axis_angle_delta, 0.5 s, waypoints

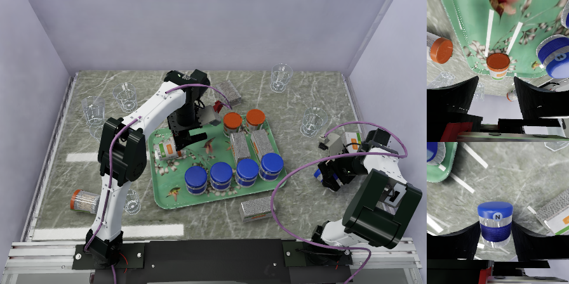R 237 -389 42, 37 33 -87, 66 -75 0, 68. L 356 120 101, 0 1 -100, -96 -29 -1, 86. Camera -180 23 962, 51 -2 -86, -2 -100 2

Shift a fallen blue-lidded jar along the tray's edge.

right gripper: 8.6
left position: -0.7 0.0 -2.1; rotation: -0.91 0.32 0.27 1.8; gripper: 8.6
